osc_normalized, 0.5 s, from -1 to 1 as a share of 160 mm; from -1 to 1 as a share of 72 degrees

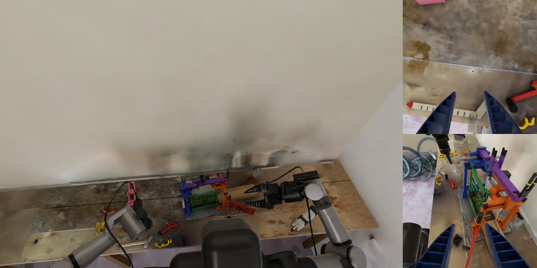R 322 -184 254, 16 87 -47, 99 -15 8, 44. L 299 348 80, 25 8 -97, 14 -99 -5, 40. Camera -65 41 1203, 65 -4 -76, -9 -100 -3

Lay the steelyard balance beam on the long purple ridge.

[0.041, -0.497, 0.084, 0.128, 0.007, -0.399, 0.14, -0.371, -0.045, -0.055, -0.106, 0.296, -0.066, 0.23]
